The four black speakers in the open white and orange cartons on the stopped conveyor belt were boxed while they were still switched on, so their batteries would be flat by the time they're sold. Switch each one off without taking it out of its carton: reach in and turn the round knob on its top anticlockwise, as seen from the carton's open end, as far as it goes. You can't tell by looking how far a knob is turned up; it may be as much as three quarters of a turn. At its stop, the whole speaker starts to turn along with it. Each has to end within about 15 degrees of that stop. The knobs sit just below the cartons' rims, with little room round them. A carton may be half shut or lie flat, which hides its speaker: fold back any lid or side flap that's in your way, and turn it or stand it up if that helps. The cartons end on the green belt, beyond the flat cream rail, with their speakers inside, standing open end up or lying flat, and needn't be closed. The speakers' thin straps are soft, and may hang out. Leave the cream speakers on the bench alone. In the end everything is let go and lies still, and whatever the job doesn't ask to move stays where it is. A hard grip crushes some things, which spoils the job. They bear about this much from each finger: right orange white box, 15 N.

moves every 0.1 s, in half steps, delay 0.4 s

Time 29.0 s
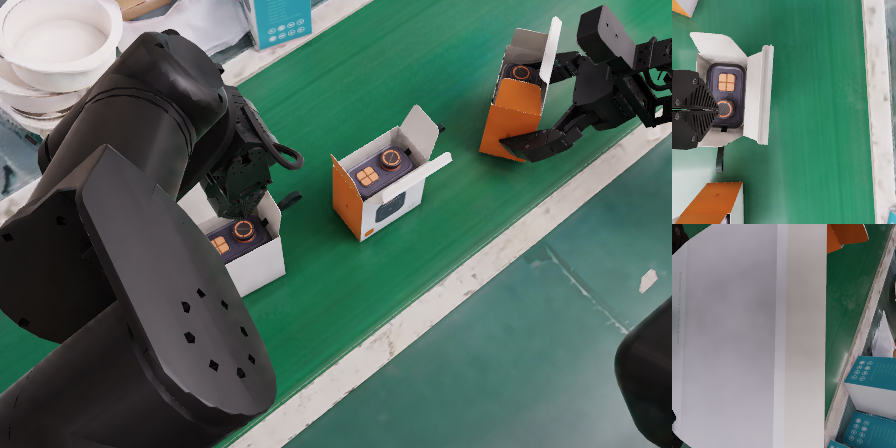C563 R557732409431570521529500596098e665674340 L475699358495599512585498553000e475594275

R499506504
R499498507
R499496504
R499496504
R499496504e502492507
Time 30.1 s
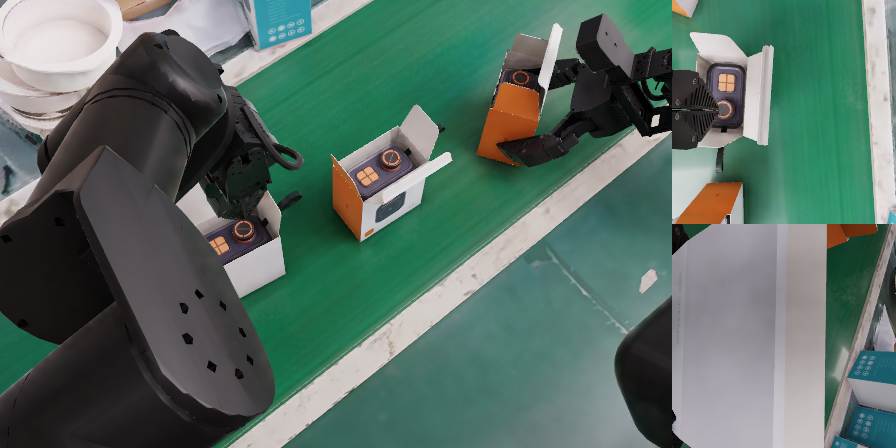C563 R557735409431569523532500595098e665675338 L475699358495599512585498553000e475594275

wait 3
R500502500
R500506500
R500506500498500499514
R498504499498500499510
R498502499500498500509
R501504498500498500505
R504506498
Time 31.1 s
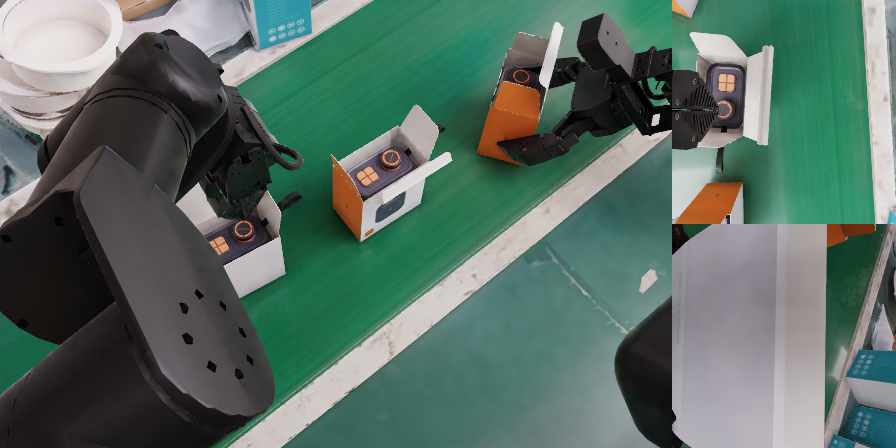C563 R557735410431568523532500595099e665675338 L475699358495599512585498553000e475594275

R503508497
R503506497
hold
R510492498
R518482494
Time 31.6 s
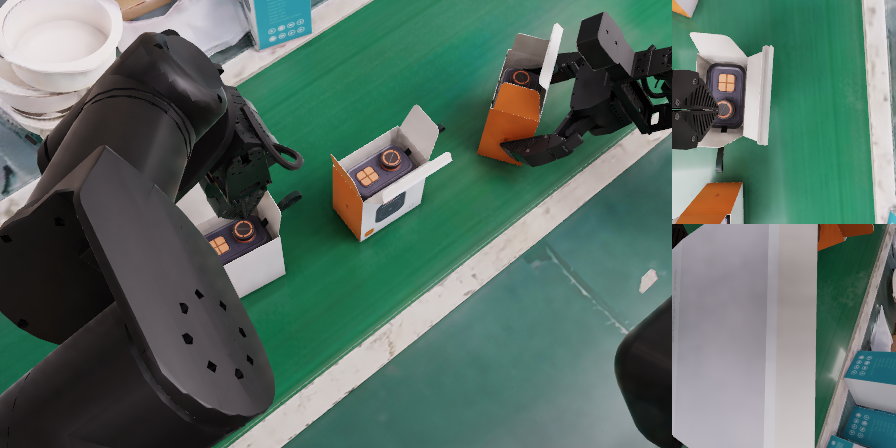C563 R557735410430568523532500595108e665675338 L475699358495599512585498553000e475594275

R530468489
R538460485
R544456485
R546456486
R539444488498504493500
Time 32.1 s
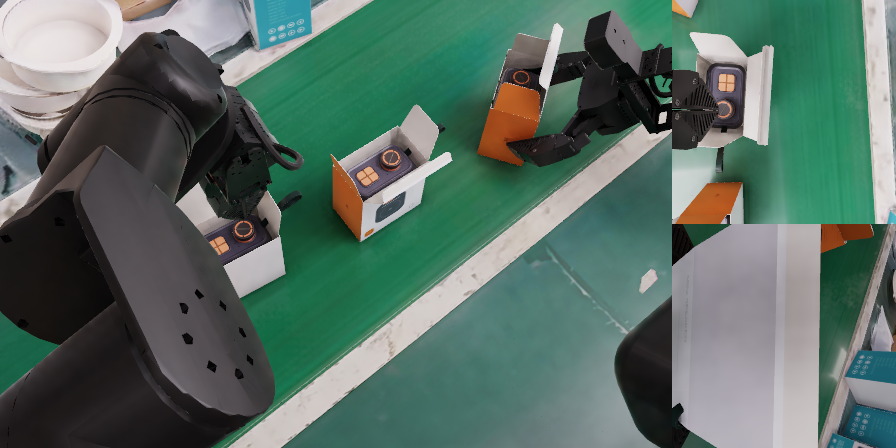C563 R559732409431568523532500595108e667674337 L475699358495599512585498553000e475594275

R530430489495506488500e514464517
R515404497494504485500e499456551
R513398503493506481500
R506384508495506481500
R504380511497506482500
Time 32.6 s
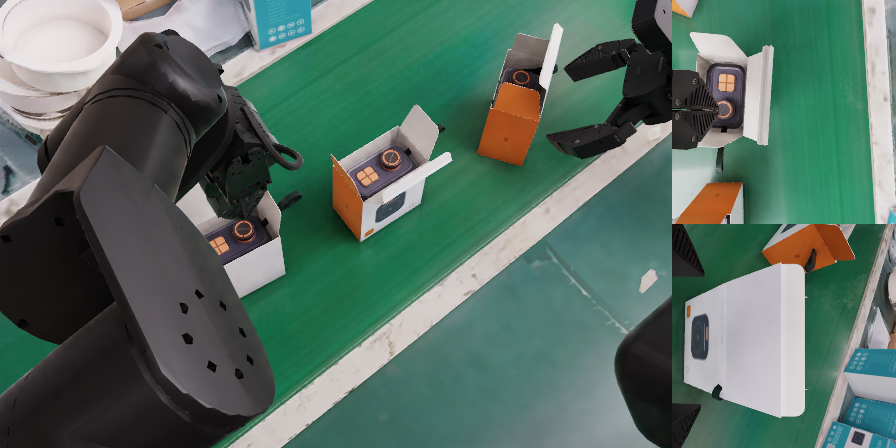C563 R569721405433571522533502594108e673668334 L475699358495599512585498553000e475594275

R497394516494508479500e483350590
R492412516492510478500e485296574
R487456518488512467495e454264561
R476488519484512463495
R479504522484514460495
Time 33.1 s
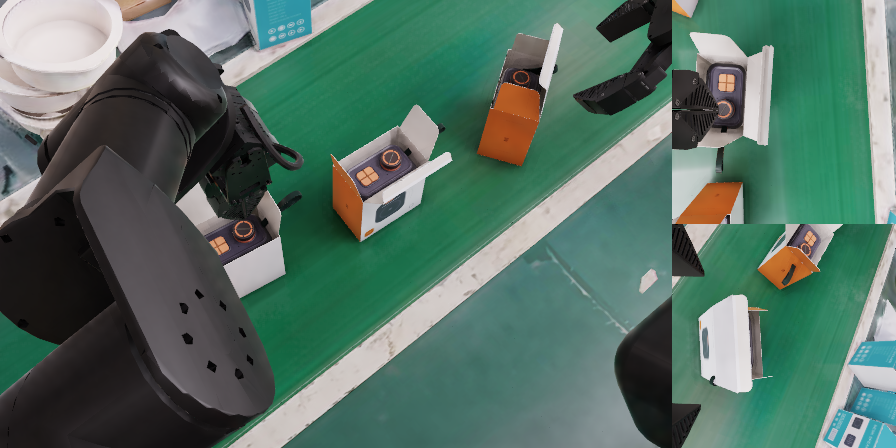C563 R573697403448584518539504592108e667652352 L475699358495599512585498553000e475594275

R476502519487512463494
R484506513492506475494
R485504511494506482494
R484502507490508484494
R482500509493506484494
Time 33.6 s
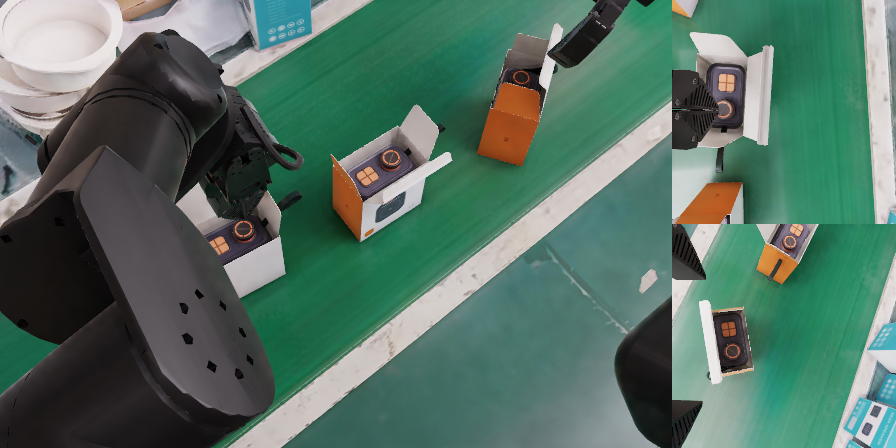C563 R566687406474596510550504587103e650603365 L475699358495599512585498553000e475594275

R486500507494504485494
R489500504495502491494
R488500505495504491494
R489500504493504489494
R488500505495504488494
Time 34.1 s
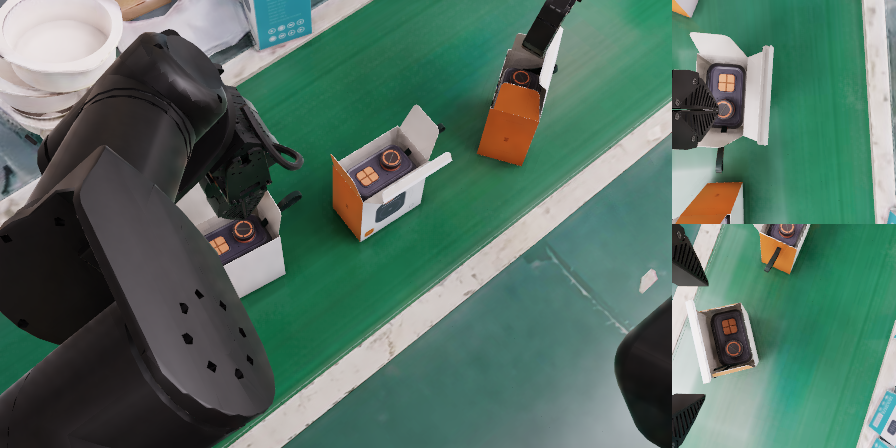C563 R562687408490599504555502583095e627591368 L475699358495599512585498553000e475594275

R492502504498502493494
R496502502500500497494
R500502500500500500494
R500502500500500500494
R498500499500500500494
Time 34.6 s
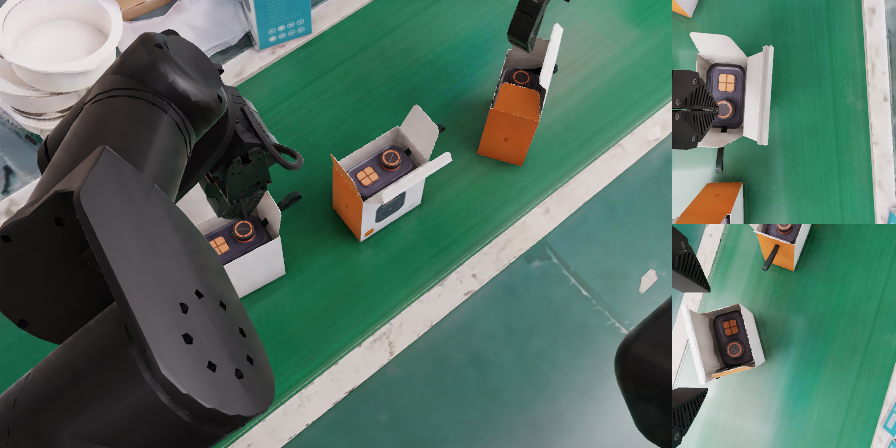C563 R560687409499600500558501582086e614589368 L475699358495599512585498553000e475594275

R497500500500500500494
R499500502500500500494
R500500500500500500494
R500500500500500500494
R500500500500500500494
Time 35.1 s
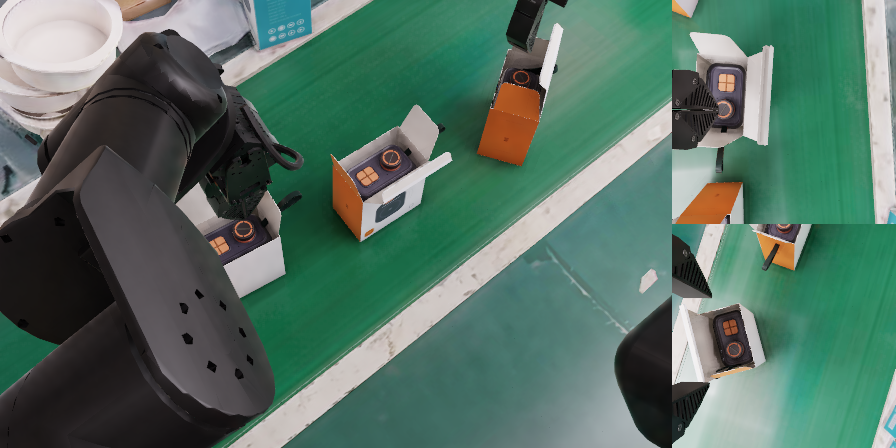C563 R559687409500600500558500582077e612589368 L475699358495599512585498553000e475594275

R500500500500500500494
R500500500500500500494
R500500500500500500494
R500500500500500500494
R500500500500500500494
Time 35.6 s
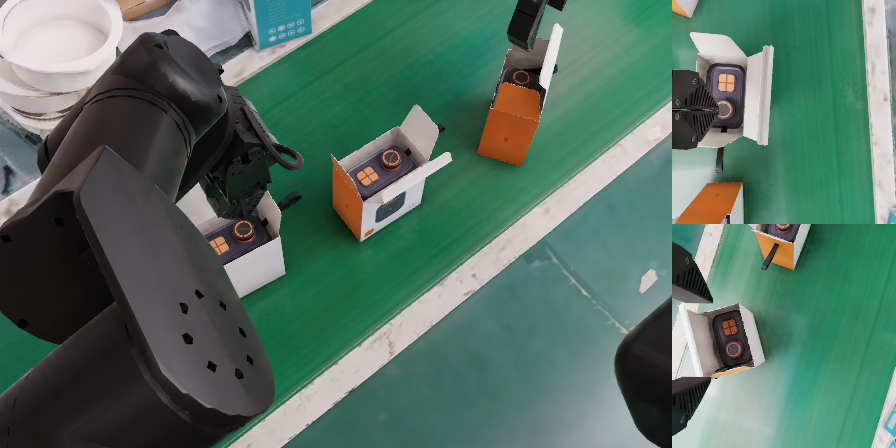C563 R559687409500600500558500582069e612590368 L475699358495599512585498553000e475594275

R500500500500500500494
R500500500500500500494
R500500500500500500494
R500500500500500500494
R500500500500500500494
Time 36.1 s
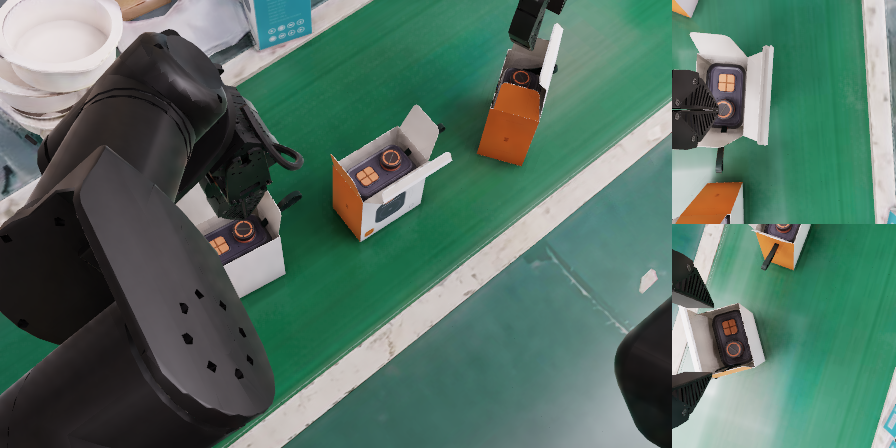C563 R559687409500600500558500582060e612590368 L475699358495599512585498553000e475594275

R500500500500500500494
R500500500500500500494
R500500500500500500494
R500500500500500500494
R500500500500500500494
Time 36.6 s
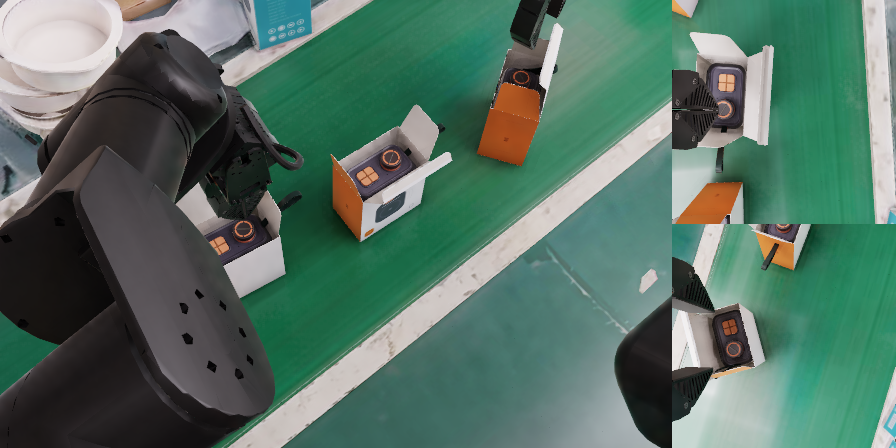C563 R559687409500600500558500582052e612590368 L475699358495599512585498553000e475594275

R500500500500500500494
R500500500500500500494
R500500500500500500494
R500500500500500500494
R500500500500500500494
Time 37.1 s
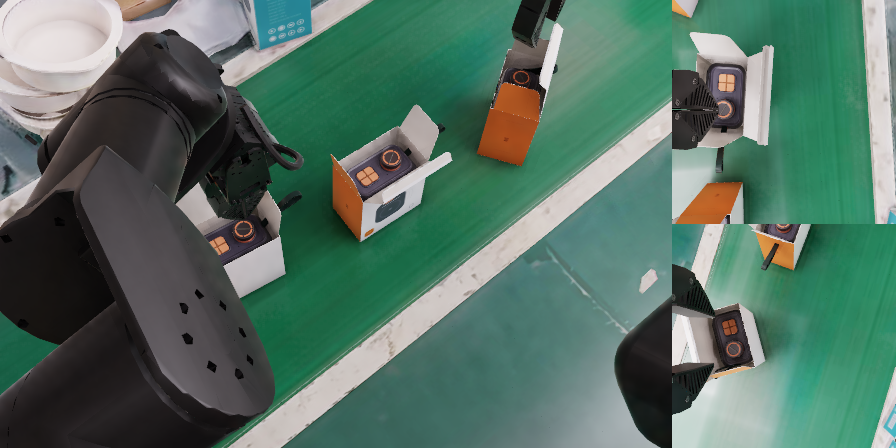C563 R559687409500600500558500582043e612590368 L475699358495599512585498553000e475594275

R500500500500500500494
R500500500500500500494
R500500500500500500494
R500500500500500500494
R500500500500500500494
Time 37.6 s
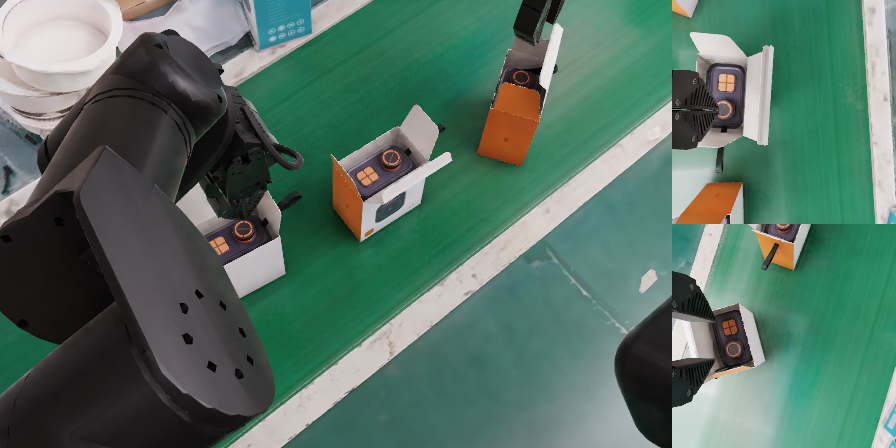C563 R559687409500600500558500582034e612590368 L475699358495599512585498553000e475594275

R500500500500500500494
R500500500500500500494
R500500500500500500494
R500500500500500500494
R500500500500500500494
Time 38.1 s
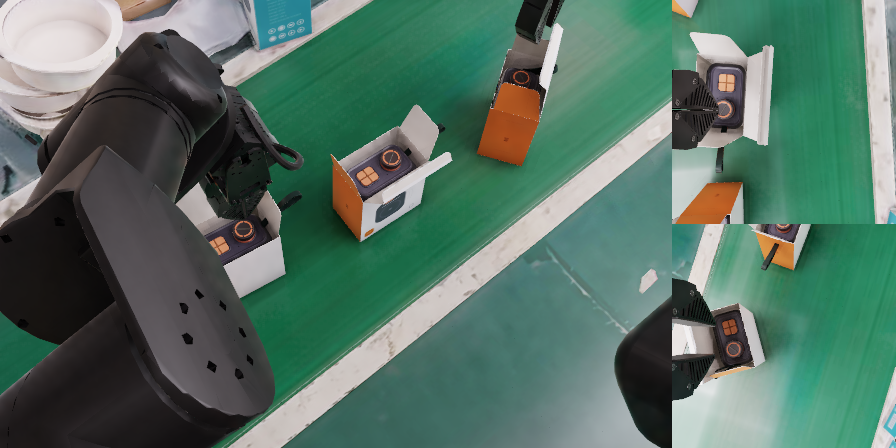C563 R559687409500600500558500582026e612590368 L475699358495599512585498553000e475594275

R500500500500500500494
R500500500500500500494
R500500500500500500494
R500500500500500500495
R500500500500500500495
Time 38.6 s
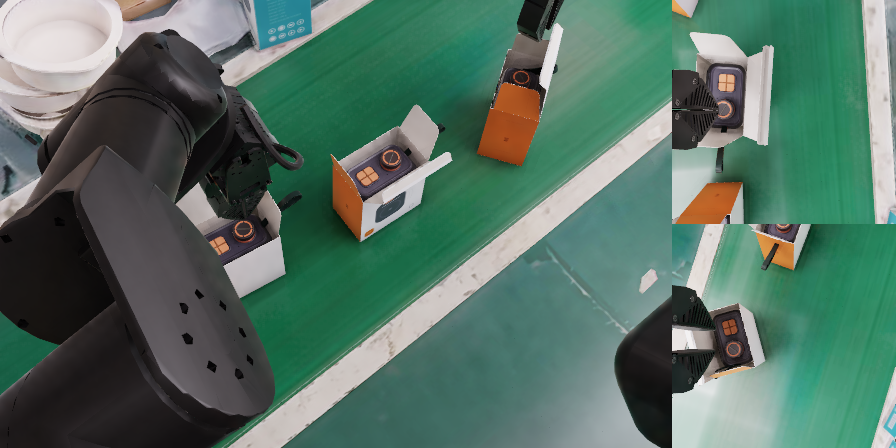C563 R559687409500600500558500582017e612590368 L475699358495599512585498553000e475594275

R500500500500500500495
R500500500500500500495
R500500500500500500495
hold
hold
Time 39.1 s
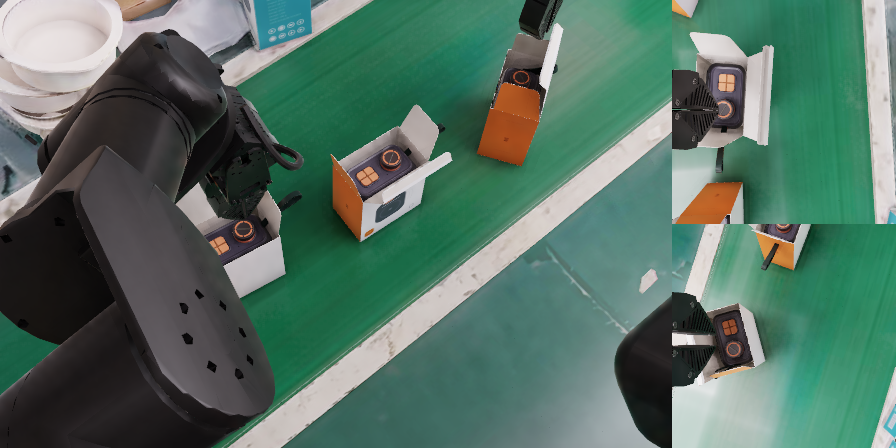C563 R559687409500600500558500582008e612590368 L475699358495599512585498553000e475594275

hold
R497520500 L500514503497500500490
R497542500 L498526506
R500562497 L501538506
R501568498 L499542504497500497500
R515548494 L500544500
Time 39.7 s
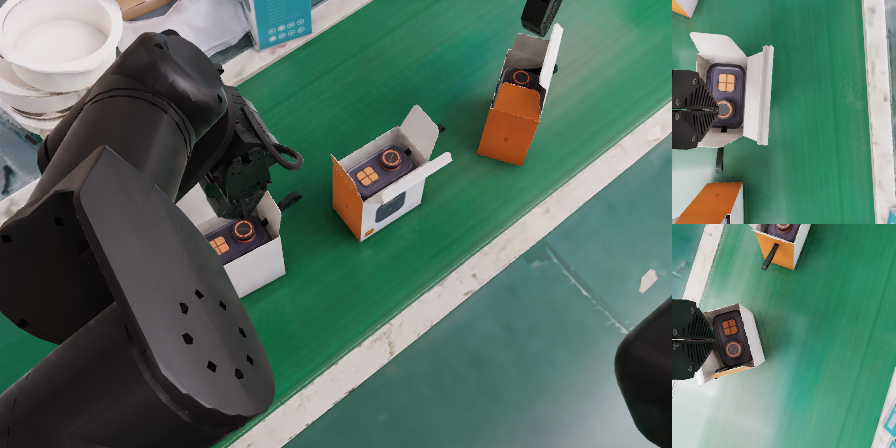C563 R559687410499600500558500582000e612590369 L475699358495599512585498553000e474595276

R529524490 L498542499496500499500
R539504488 L501532498
R543494486 L503524500496500499500
R543490486 L500512500
R543490486502502501500 L500506500
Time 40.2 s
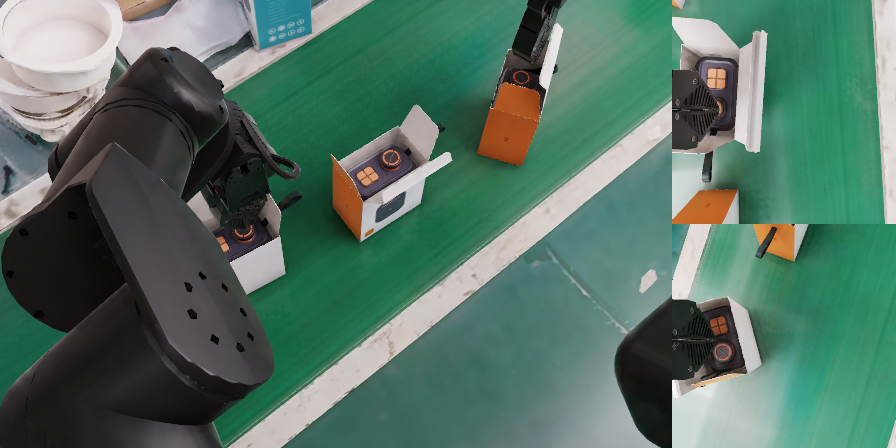C563 R560700409500600500558500582000e613594371 L475709359496599510585498553000e474600280

R502494501502510501500
R459498515500518503500
R451512524503518503500
R465530520503518500500
R485540511501518498500
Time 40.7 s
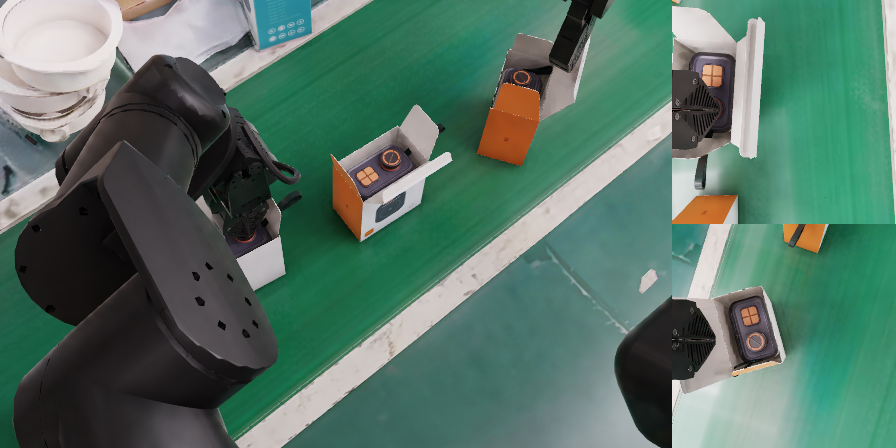C563 R569699406500600500559500581000e623594370 L475712359497600508584498553000e474603282

R496542505503514500500
R504538501501512498500
R503526497500508500500
R503518505500506500500
R503516505
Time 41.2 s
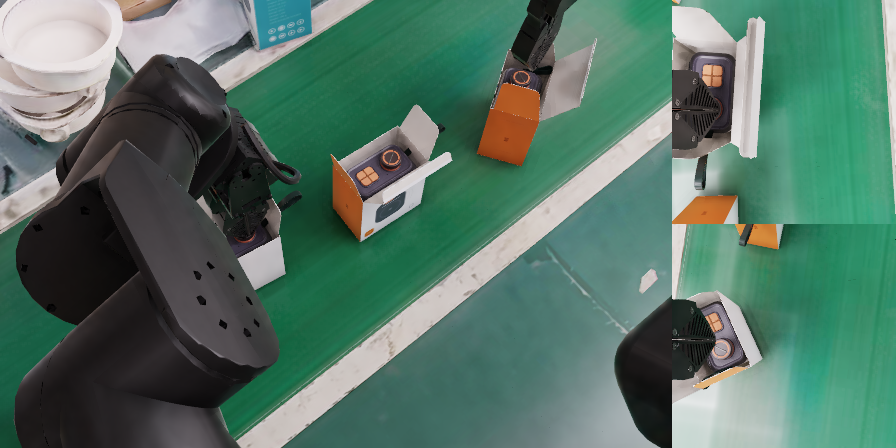C563 R560703410498600503571500570000e615595371 L475713359497600508585499553000e474603282

R505516507
R502514507500504500500
R501510506
R505508507
R505508509
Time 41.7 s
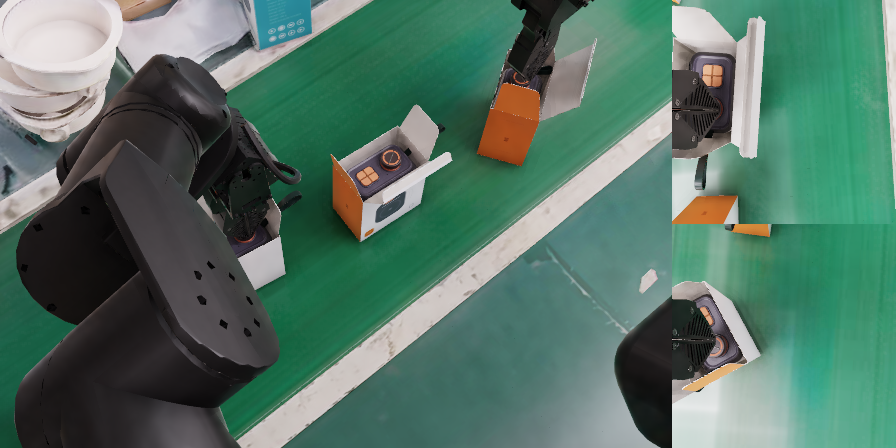C563 R561709410498600503575500566000e615597373 L475713359497600507585499553000e474603282

R507508511
R505506504
hold
hold
hold
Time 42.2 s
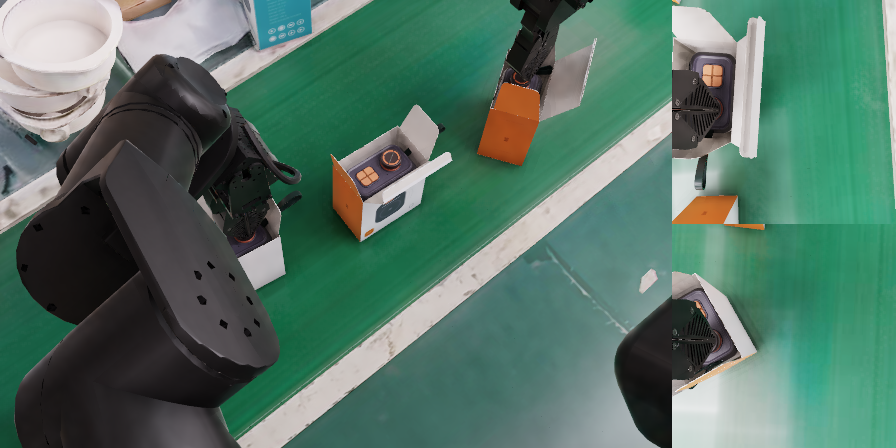C563 R561711412498600503576500565000e614598373 L475713359497600507585499553000e474603282

Re482480490
Re460462480
R503496505e448454472
R505496507e443456468
R505496504e436458465
R503496505e431460461
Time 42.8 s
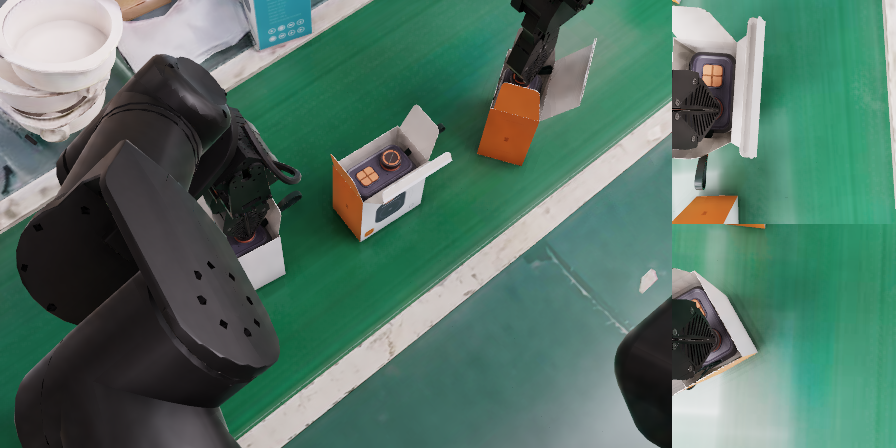C563 R561712412497600502576501565000e612597372 L475713359497600507585499553000e474603282

R504494508
R504494508
R499494504
R496496502
hold
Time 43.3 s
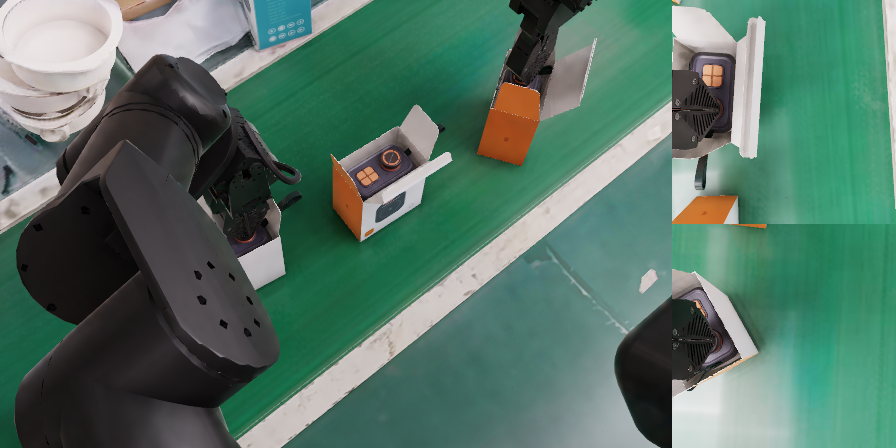C563 R561712412499600503576499565000e601590367 L475713359497600507585499553000e474603282

hold
hold
hold
hold
hold
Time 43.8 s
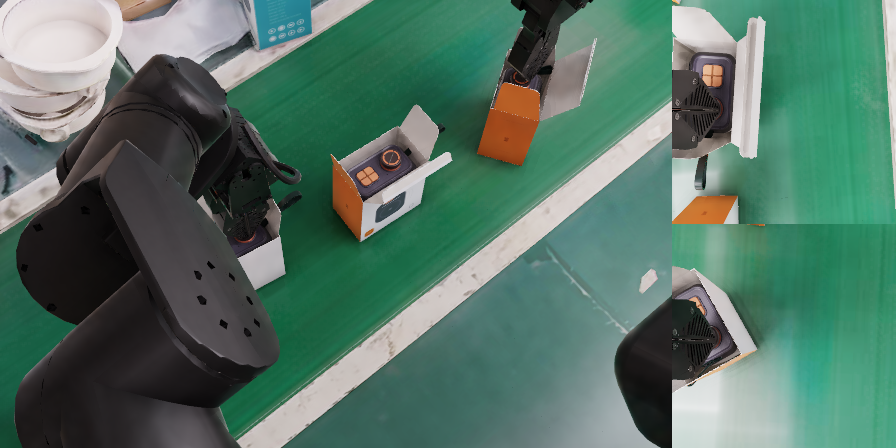C563 R562712413498600503576499565000e598588365 L475713359497600507585499553000e474603282

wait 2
R500502500 L500502500
R500504500 L500506500
R501504498e515506507 L499508502
R501504498500484500500e516506508 L499508502501482498500
R501506496500468500500 L500508500503464497500
R499506494498448499500 L499508494501440496500
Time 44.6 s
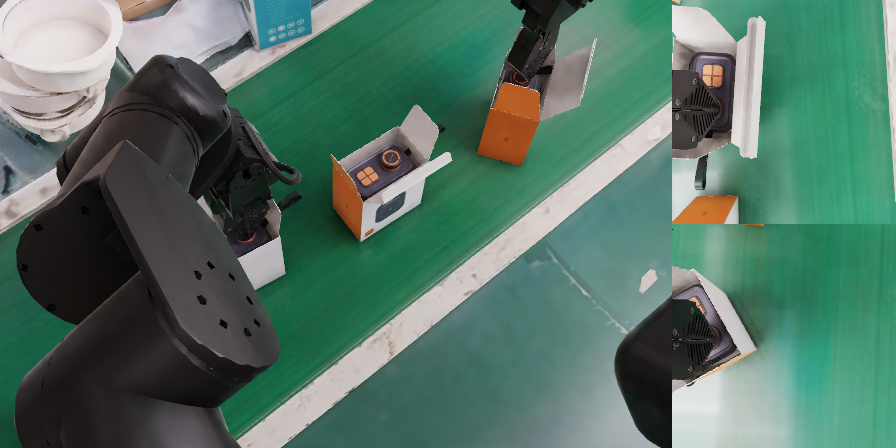C563 R561712413498600503576500565000e598588365 L475713359497600507585499553000e474603282

R497504497500432497500 L498506490499422494500
R496502499501426498500 L499506489499418494500
R495504496500424500500 L501504490501418493500e488504490
R498504496500424497500 L502504491499418494500e488514498
R499504494500424497500 L507504495502418491500
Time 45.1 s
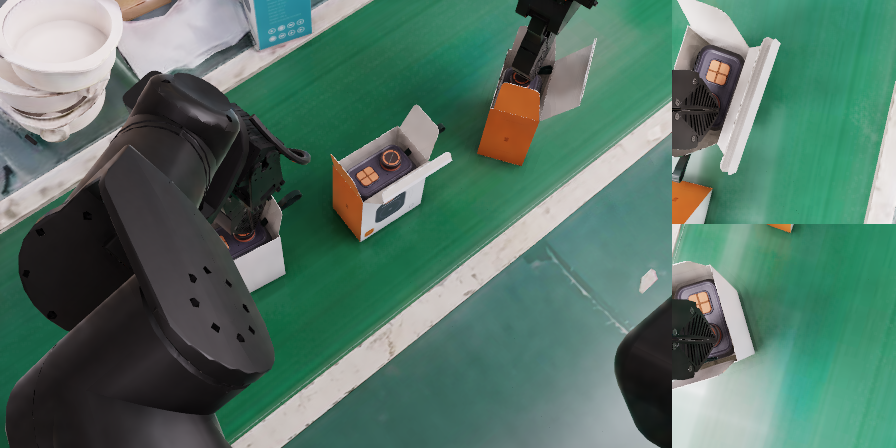C563 R562713413498600503554498584000e601589366 L475713360497600509561495579000e474602281

R501502496501422498500 L510504498504418493500
R504502498501422498500 L510504501502418494500
R504504498500424497500 L509504502501418493500
R504504498500424497500 L507506504504418493500e506550531
R506504499500424497500 L506506502504418493500e504560529
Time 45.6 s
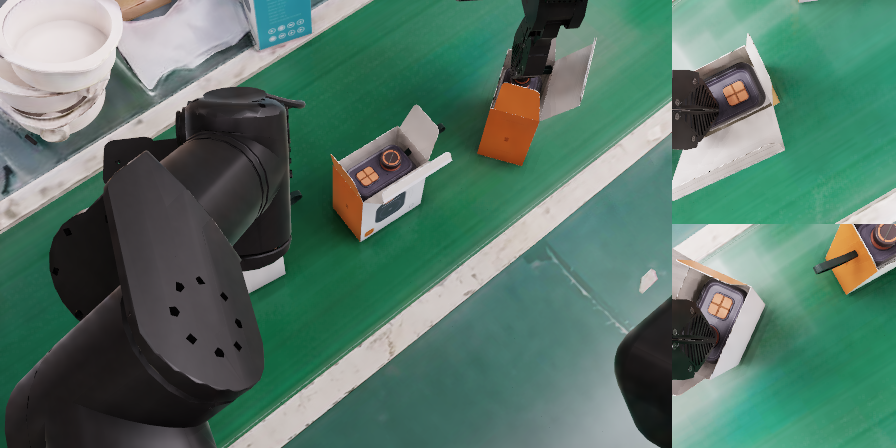C563 R561713413498600503484497599000e605587366 L474713359497600508486492599000e474603281

R506504499500424497500 L510506501502416491500
R504506501501422498500 L510504501501418490500
R503506503501422498500 L510504501502422488500
R505508504500424497500 L506506502503428490500
R505508504501424496500 L504506501502434491500
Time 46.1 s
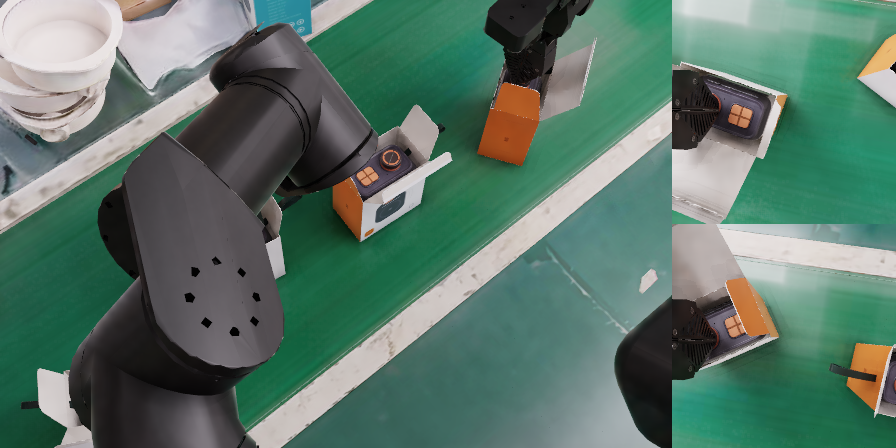C563 R561713412499600502422497563000e610588367 L474713359496600509421491561000e477612288

R505508504503424497500 L502504501501438493500
R503508503503424497500 L498504499502440494500e485516493
R503506503501426496500 L493508499503436497500e465506476
R503506503501430496500 L484508492500432497500
R502504504500434497500 L485510490498428496500
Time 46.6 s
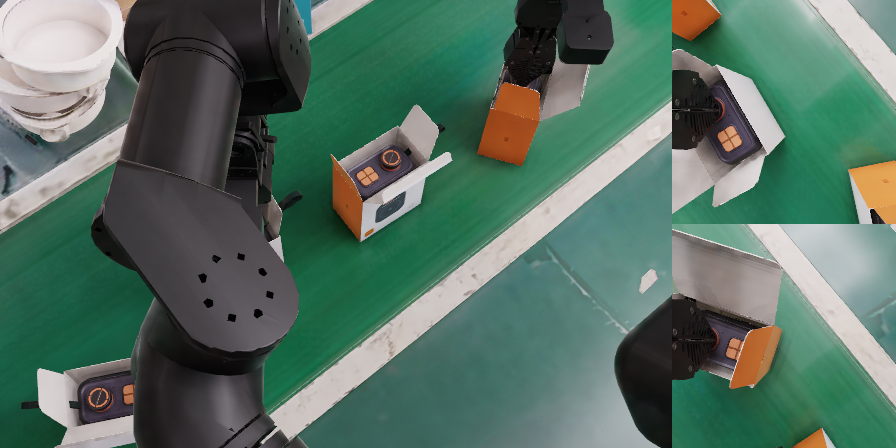C563 R561713412499600503400499502000e609593370 L475713359497600508400496504000e480623294

R500504503500438497500 L491508490498426496500
R497504500501440498500 L495506488498424496500
R495504496501438498500 L499504489499422494500
R495504493498436499500 L502506488501422493500e466496459
R496504492498436499500 L503506490501422493500e473500467
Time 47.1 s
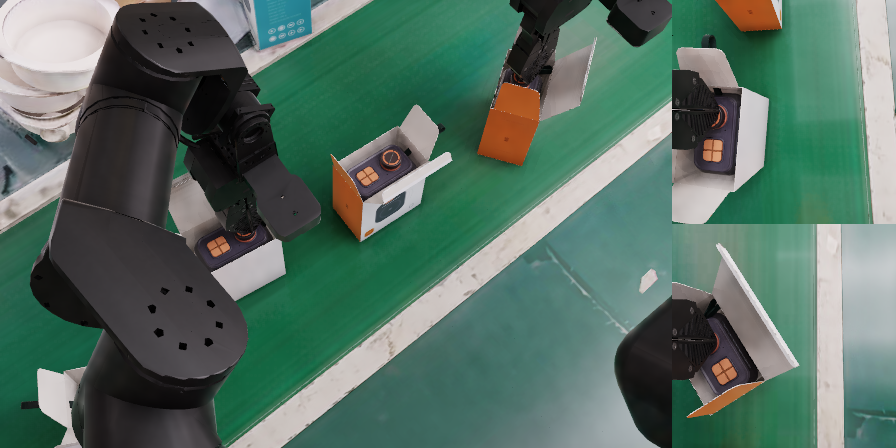C563 R562713413499600503425501434000e604599372 L475713360498600510420504440000e471624287

R496504492500432497500 L506504492501420493500
R499502494501428498500 L506502492501420493500
R501500496501424498500 L505500494502420494500
R502498494500422497500 L504502495502418494500
R505498494500422497500 L505504497501418493500
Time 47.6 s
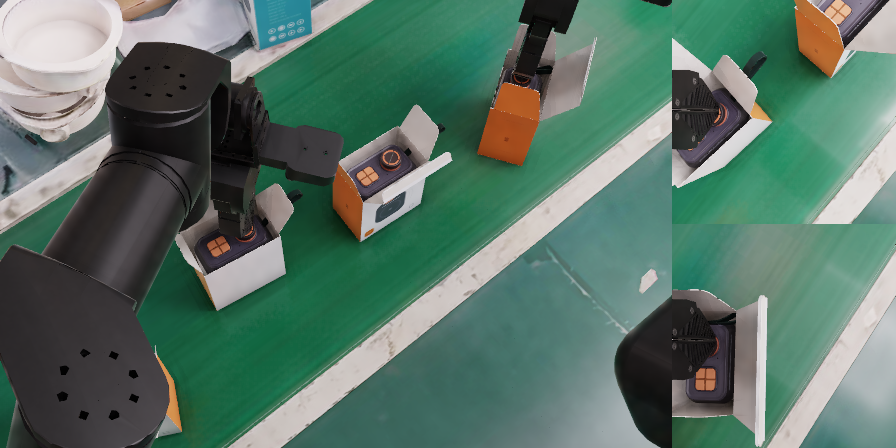C563 R561713413499600504474503404000e604598372 L474713360497600509483508402000e463622277

R505500497500422497500 L507508498501418493500
R505504497501422496500 L508508499502420491500
R504504498501422496500 L510508498502424491500
R505502497500422497500 L511508496501434490500
R508504496500422497500 L514506496501444490500
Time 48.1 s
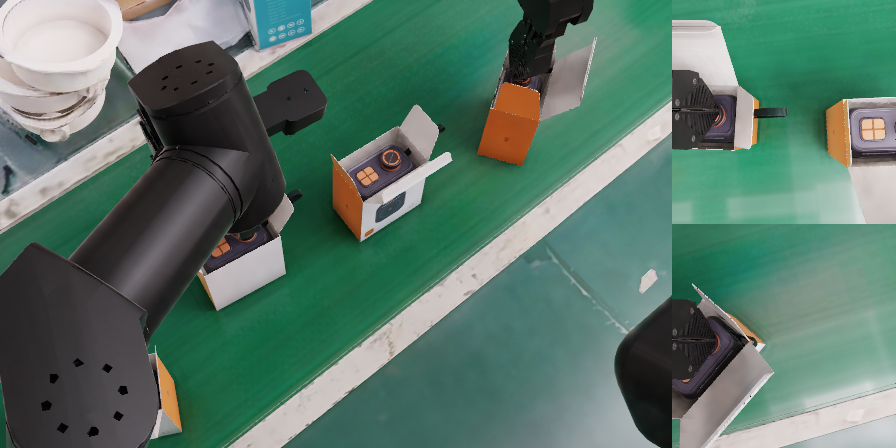C563 R561713413498600504543505410000e608593370 L474713359496600509557509418000e463623278

R508504499501424496500 L514504496501452490500
R507504501501424496500 L511504496499456492500
R506504499500440497500 L507502498499466494500
R506506499500456497500 L501502498500474497500
R506498499500462497500 L500496497501472496500e497488495
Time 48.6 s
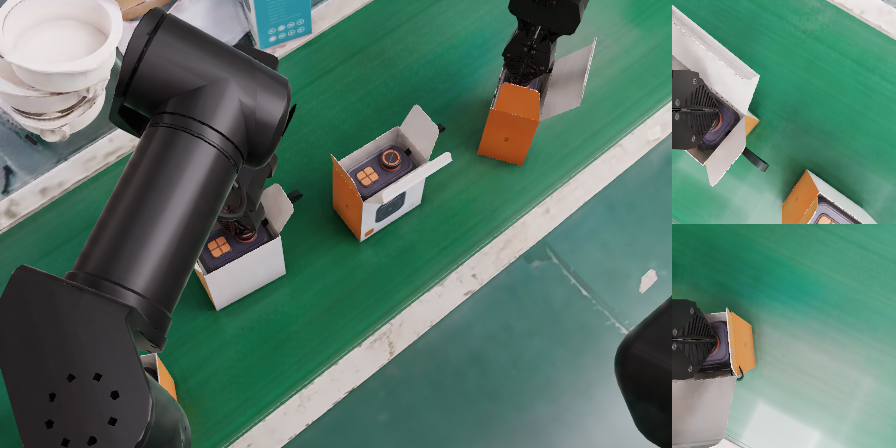C563 R561713412497600504593504463000e610590369 L473713359494599509594508466000e466633282

R506492499500462497500 L498488499501464496500e489476488
R502486501500472497500e476486488 L478486498499470502500
R500484500501480498500e472482484 L483488496499480502500
R503488505501490498500 L493492499502490501500
R505496504 L493500499
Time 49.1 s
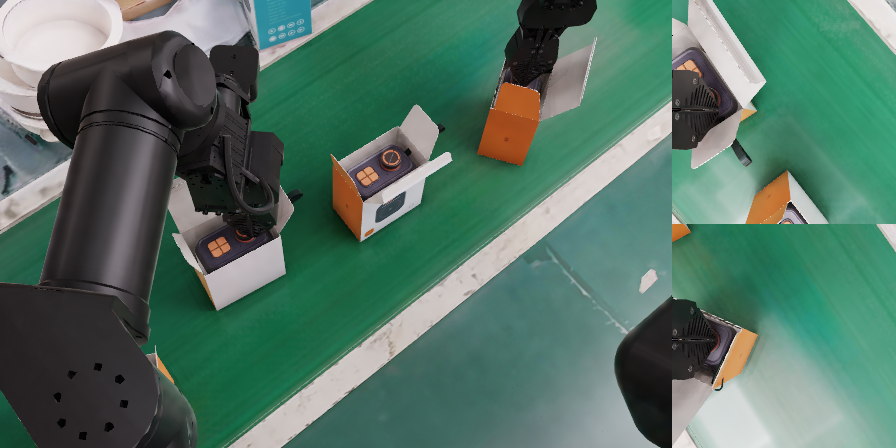C563 R562713412497600503599502511000e608591369 L478712359498600508600502495000e467633283

R502502501 L497506500e498490499
R503506497 L499508502e500488500
R500500500 L500500500
L500500500
hold
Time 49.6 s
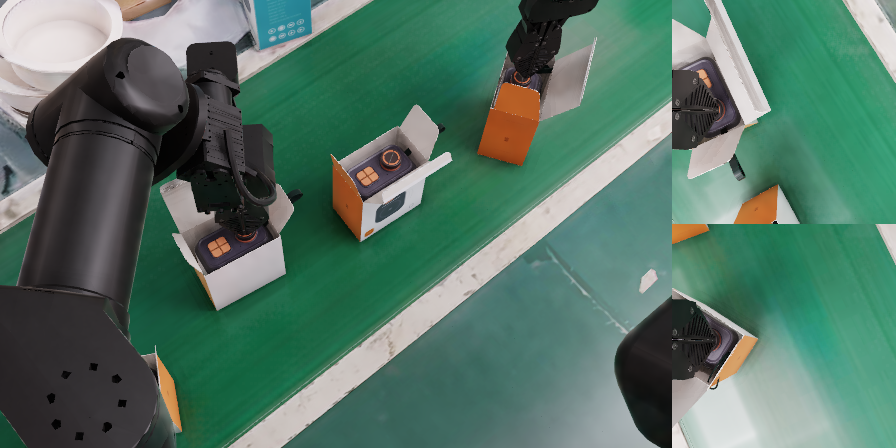C563 R561710413497600503597502522000e605589367 L476711358497600508600502508000e465630281

R501502498
R501502498
hold
hold
hold
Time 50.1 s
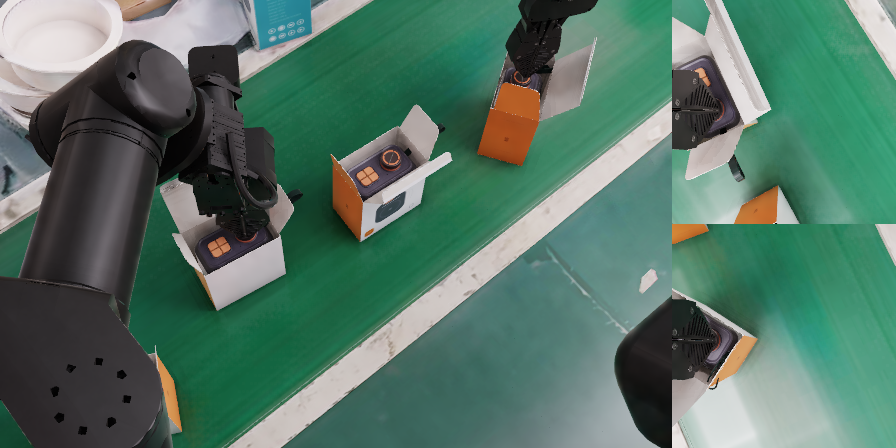C563 R561710413497600503597502522000e605589367 L476712358496600508600503507000e465628281

R501480498 L500478500
R501458498 L500456500
R497424503 L496422502
R499402504e499448460 L496402502
R505410497503500503540e502444454 L504410493502500501540e512420492
R519426487504500501540 L511428481500500503540e505422478
R529446472502500501540 L514448465499500504540
R530454467502500501539 L519458461500500503539
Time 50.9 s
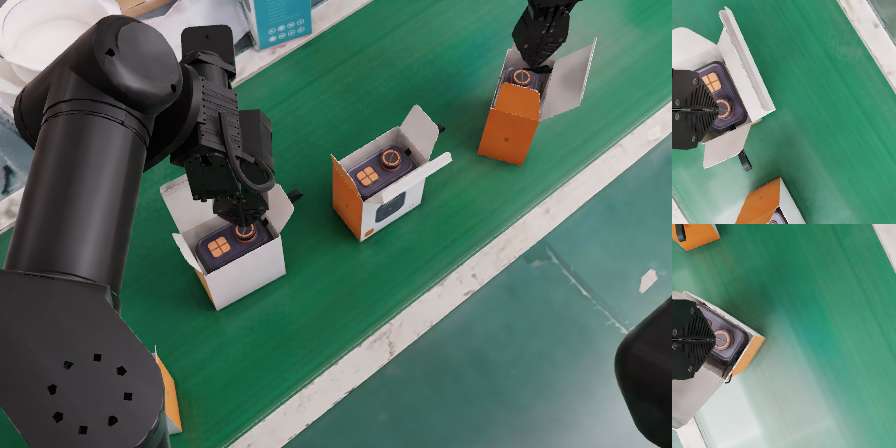C563 R562700411498600502597502523000e607585364 L476701358498600508600502508000e465623280

R524466471500502500527 L518472466499500502527
R519472480500502500517 L515478476499502502517
R510484491502500501506 L506490487500500503506e506472489
R504494498 L501496496e507478495
L497500497
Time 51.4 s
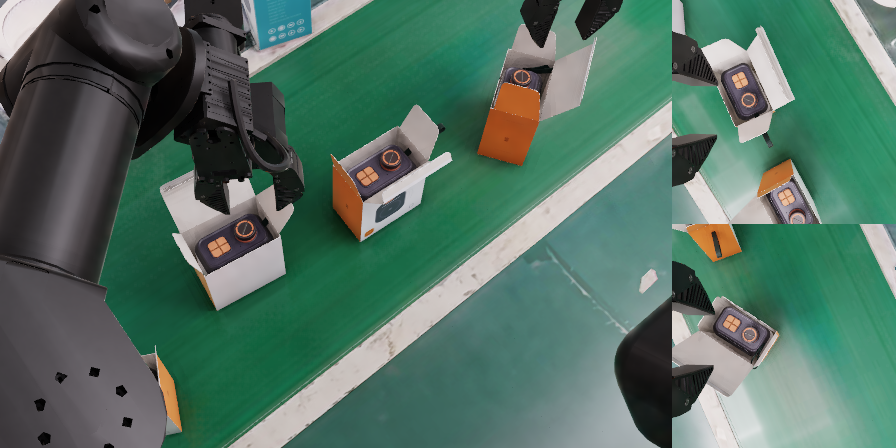C563 R566686406497600503597502523053e611574355 L481685352498600508600502508053e465608274

hold
hold
hold
hold
hold
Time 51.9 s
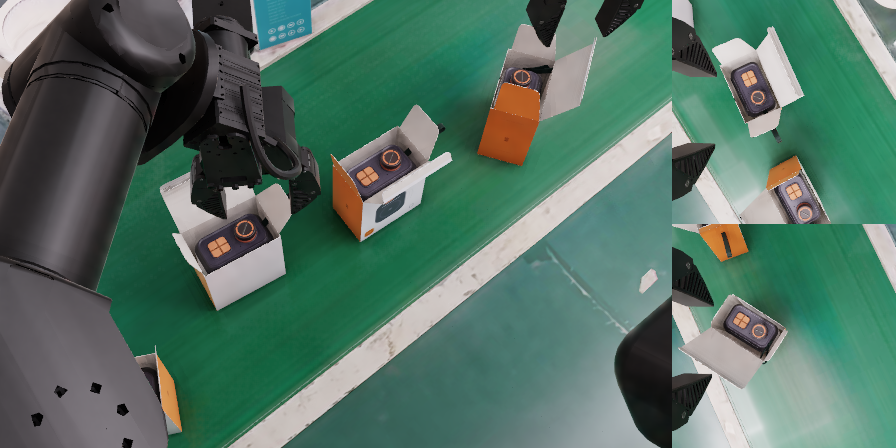C563 R568683404497600503597502523064e613571352 L482683350497600508600502508064e466603272

hold
hold
hold
hold
hold
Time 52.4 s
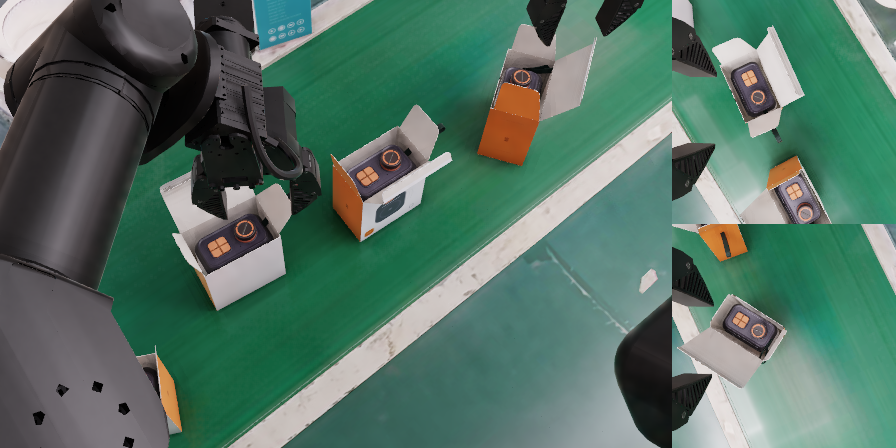C563 R568683404497600503597502522064e613571352 L482684350497600508600503508064e466603272

hold
hold
hold
hold
hold
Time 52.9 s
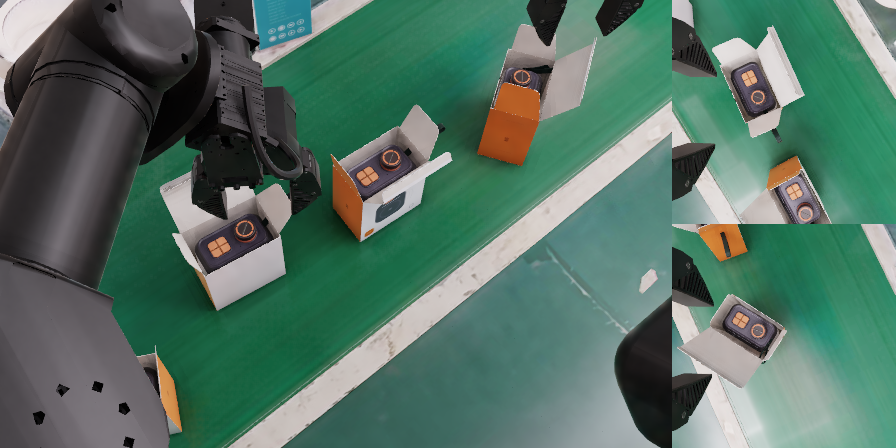C563 R568683404497600503597502522064e613571352 L482684350497600508600503508064e466603272

hold
hold
hold
hold
hold
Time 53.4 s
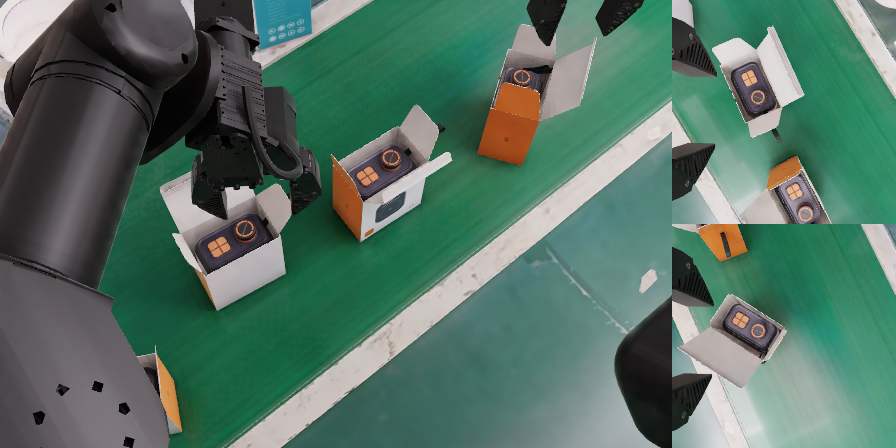C563 R568683404497600503597502522064e613571352 L482684350497600508600503508064e466603272

done
